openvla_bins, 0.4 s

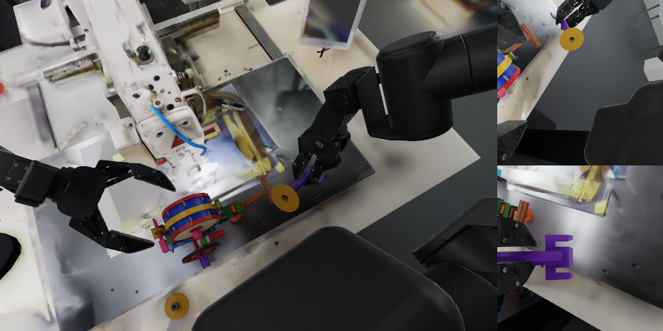R 132 29 625, -16 58 80, 75 59 -29, 17. L -141 90 469, 83 38 42, -31 92 -22, 91. Camera 757, 0 -39 -92

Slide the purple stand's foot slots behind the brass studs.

48 130 103 98 79 94 0 159 100 110 216 117 190 217
